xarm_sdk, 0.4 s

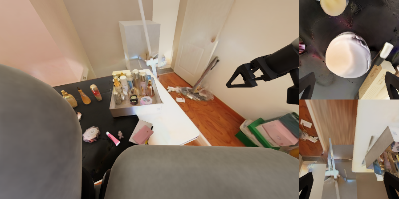R 350 -250 313, 42 19 -89, -41 91 0, 89. L 93 675 91, 2 10 -99, -98 19 0, 88. Base. Camera 62 60 508, 70 1 -71, 2 -100 1
right.set_servo_cartesian([349.7, -249.7, 313.4, -179.8, 27.4, -155.5])
right.set_gripper_position(843)
left.set_servo_cartesian([93.1, 674.5, 90.8, 179.9, 5.8, -100.9])
left.set_gripper_position(832)
base.move(0.0, 0.0, 0.0)

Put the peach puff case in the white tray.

right.set_servo_cartesian([349.7, -249.7, 313.2, -179.9, 27.3, -155.5])
left.set_servo_cartesian([97.2, 674.1, 70.9, 180.5, 5.7, -96.7])
left.set_gripper_position(841)
